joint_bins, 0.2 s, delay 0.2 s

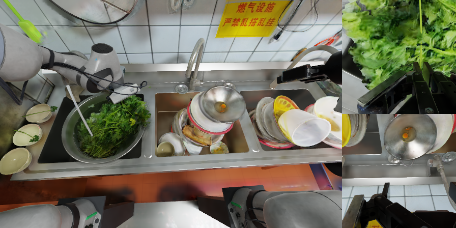R joints -1 -64 -8 -159 -4 127 -5, 353 -404 634, 51 2 -86, -1 100 1, 88. L joints 11 21 -25 -127 25 144 -69, 534 233 290, 2 9 -100, -59 80 5, 11. Camera 74 -3 937, 50 -6 -87, -6 -100 3

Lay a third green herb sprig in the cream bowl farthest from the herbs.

128 128 128 128 128 128 128 255 128 129 128 129 129 128 128 32
